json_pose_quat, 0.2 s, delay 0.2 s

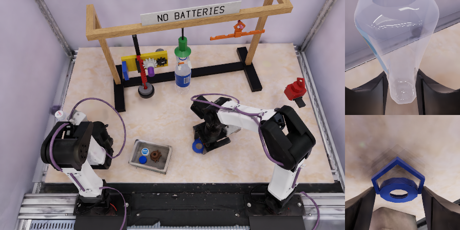R 227 -63 29, 0 1 -100, -91 -42 0, 64. L 279 447 81, 48 87 -7, 87 -49 -1, 35. Camera -157 16 960, 49 4 -87, 1 -100 -4
{"right": {"position": [0.227, -0.063, 0.029], "rotation": [0.004, -0.842, 0.540, 0.003], "gripper": 0.064}, "left": {"position": [0.279, 0.447, 0.081], "rotation": [0.348, -0.631, -0.368, -0.588], "gripper": 0.035}}

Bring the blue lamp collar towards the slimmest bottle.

{"right": {"position": [0.228, -0.062, 0.027], "rotation": [0.001, -0.841, 0.541, -0.002], "gripper": 0.023}, "left": {"rotation": [0.348, -0.632, -0.367, -0.587], "gripper": 0.000}}
